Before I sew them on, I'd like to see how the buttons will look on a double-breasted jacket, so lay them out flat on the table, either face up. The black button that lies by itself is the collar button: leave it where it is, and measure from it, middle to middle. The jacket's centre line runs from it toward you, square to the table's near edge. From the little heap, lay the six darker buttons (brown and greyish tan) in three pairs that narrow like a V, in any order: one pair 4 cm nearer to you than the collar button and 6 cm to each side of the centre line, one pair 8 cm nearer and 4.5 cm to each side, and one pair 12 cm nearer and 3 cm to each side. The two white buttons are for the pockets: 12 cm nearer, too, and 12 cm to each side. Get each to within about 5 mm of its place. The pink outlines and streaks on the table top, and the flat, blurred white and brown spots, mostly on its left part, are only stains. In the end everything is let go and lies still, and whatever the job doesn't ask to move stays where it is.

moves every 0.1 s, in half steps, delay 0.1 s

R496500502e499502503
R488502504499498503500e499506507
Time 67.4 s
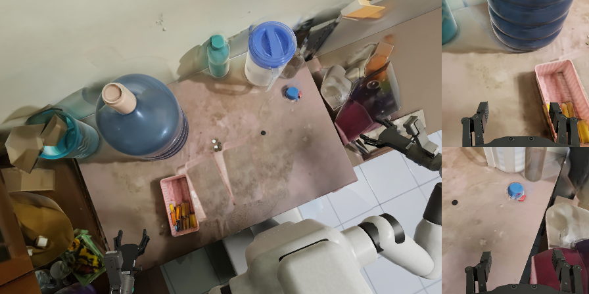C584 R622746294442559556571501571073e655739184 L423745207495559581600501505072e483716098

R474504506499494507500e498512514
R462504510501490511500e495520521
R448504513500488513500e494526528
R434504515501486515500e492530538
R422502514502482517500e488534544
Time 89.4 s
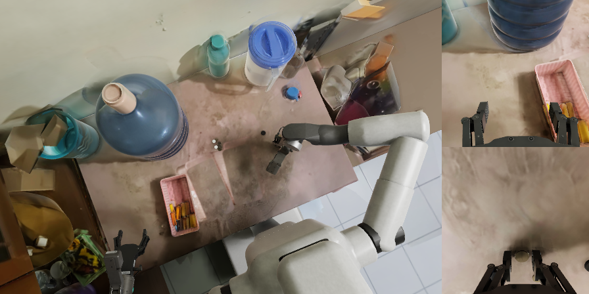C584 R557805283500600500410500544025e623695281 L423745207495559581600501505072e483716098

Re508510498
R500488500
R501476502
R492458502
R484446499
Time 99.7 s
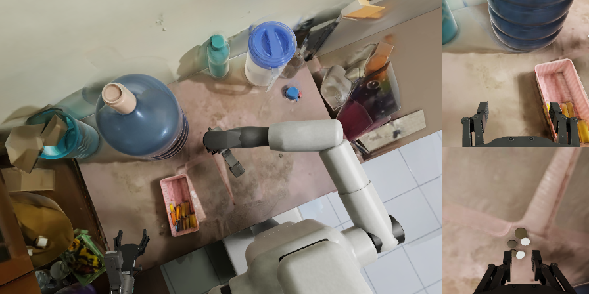C584 R493792280500600501422500438024e566697275 L423745207495559581600501505072e483716098

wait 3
R500522500
R500544500
R502554499
R502552499
R502542499e499542498
R502532499e504540498
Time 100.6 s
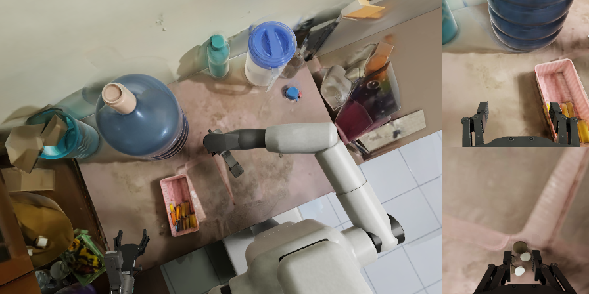C584 R493802280500600501422500437024e565702275 L423745207495559581600501505072e483716098

R501522497
R500514500
R500508500500500500485
R500504500500500500485
R503504501499500498490
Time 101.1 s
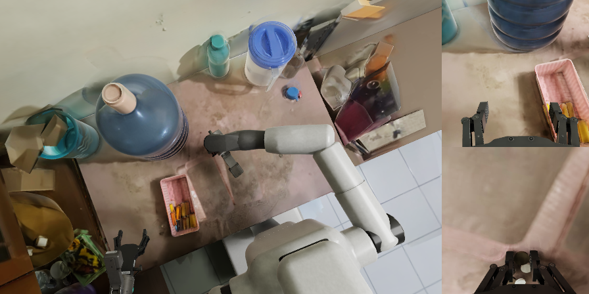C584 R493806279500600501422500438019e565707274 L423745207495559581600501505072e483716098

R503504501499500498493e504516500
R503504501500500500493e505516502
R502504499500500500493
hold
hold
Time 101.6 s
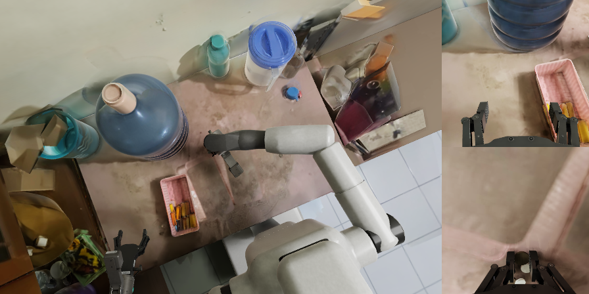C584 R493806280500600500422500437018e565709274 L423745207495559581600501505072e483716098

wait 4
R502492499
R502482499
R504470500
R508466503
R530474496
R547482492
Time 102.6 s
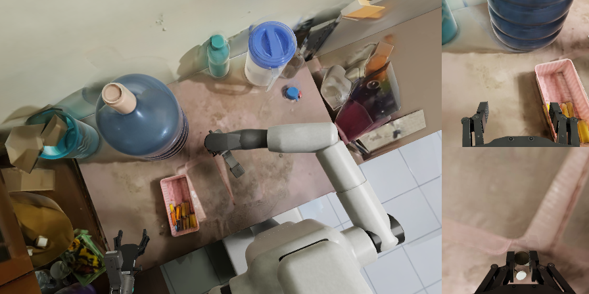C584 R495801279500600500422500437018e568706276 L423745207495559581600501505072e483716098

R553490489
R546496490
R529500495
R511500499
hold
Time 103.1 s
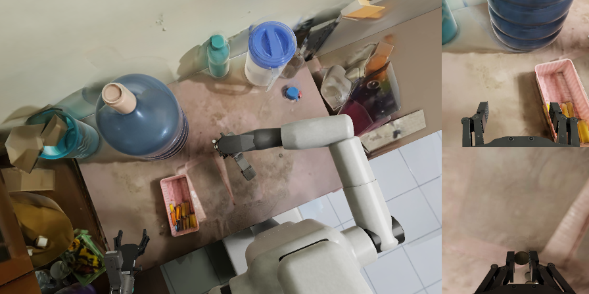C584 R504800276500600500422500437018e578703280 L423745207495559581600501505072e483716098

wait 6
R526500494500510500490
R551500486500518500490
R582502477498526501490
R599502470498532501490
R613502466499534498490e586466511
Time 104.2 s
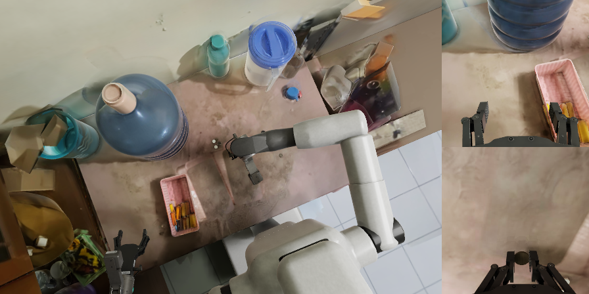C584 R516800274499600501413500451018e588701283 L423745207495559581600501505072e483716098

R613502461499534498490e583462505
R602502471499530498490
R590504470497526499490
R561510478498518501490
R539516485498512501490
